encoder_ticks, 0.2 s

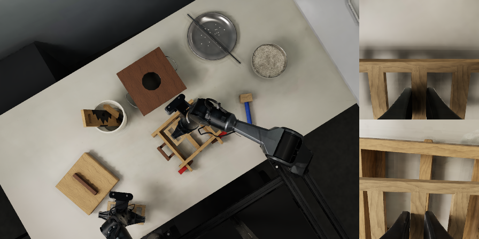R joints 36 112 -89 14 64 17, 318 -22 123, 1 22 -98, 20 -96 -21, 12. L joints 21 76 -26 -1 46 53, 156 334 42, 0 0 -100, -61 -79 1, 11. Camera 247 52 1331, 8 -5 -100, -52 -86 0
2455,3326,1033,2208,2781,2247,12,2291,2912,1748,2032,2570,2647,11

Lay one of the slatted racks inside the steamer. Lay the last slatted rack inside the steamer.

2464,3356,1013,2220,2782,2257,0,2291,2912,1748,2032,2570,2647,4
